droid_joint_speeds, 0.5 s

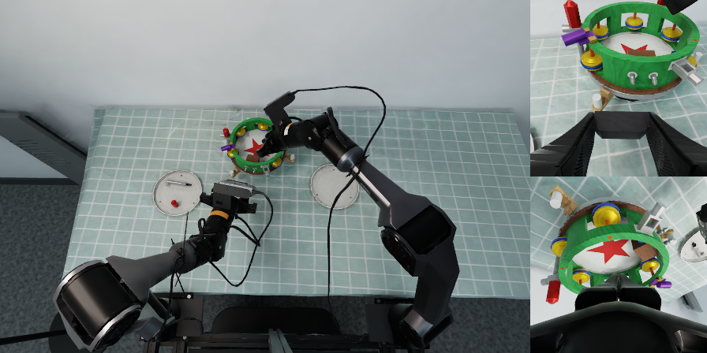R joints 34 121 -106 15 46 -12, 428 54 161, 32 47 -82, -68 72 15, 0. L joints -43 89 -24 -45 -35 20, 320 135 104, 83 -18 -52, -20 -98 1, 45. Camera 36 50 851, 39 1 -92, 2 -100 0

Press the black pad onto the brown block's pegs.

[0.00, 0.52, -0.85, 0.09, 0.53, -0.08, 1.00, -0.01, 0.10, -0.17, -0.07, 0.04, 0.09, 1.00]
